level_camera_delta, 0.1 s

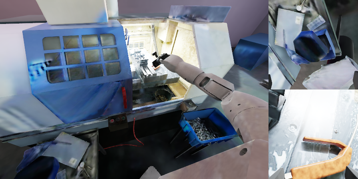R 232 467 910, -14 61 78, 82 -37 44, 64. L -293 349 -127, -18 94 29, -12 27 -96, 89. Base. Head -41 43. Camera 554, 0 69 73, 100 0 0

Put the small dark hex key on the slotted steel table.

R504507490494486481501 L500500500500500500501 B500500500
